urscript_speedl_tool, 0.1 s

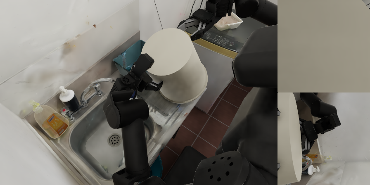R 187 411 588, -78 28 -57, -56 10 82, 70. L 60 533 488, 58 38 72, 69 23 -68, 107. Camera 933, 0 81 58, 100 1 0

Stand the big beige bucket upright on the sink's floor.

speedl(in_tool([0.009, 0.001, 0.006, -0.01, -0.06, -0.01]), a=5) # right
rq_move(114) # right
speedl(in_tool([-0.008, -0.003, 0.002, 0.03, 0.03, 0.02]), a=5) # left
rq_move(0) # left
